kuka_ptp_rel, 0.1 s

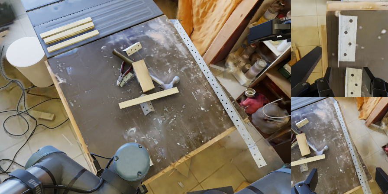R joints -73 -53 -112 -77 82 15, 369 -347 439, 49 -1 -87, -2 -100 -1, 87. L joints -129 -85 -146 -40 90 -153, 157 -20 35, -1 0 -100, 92 39 -1, 52. Camera 91 -13 779, 43 -11 -90, -13 -99 6

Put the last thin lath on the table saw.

R: GRIP(87.6)
L: PTP_REL {A1 0.43, A2 2.45, A3 2.30, A4 -4.56, A5 0.18, A6 1.31}
L: GRIP(51.1)
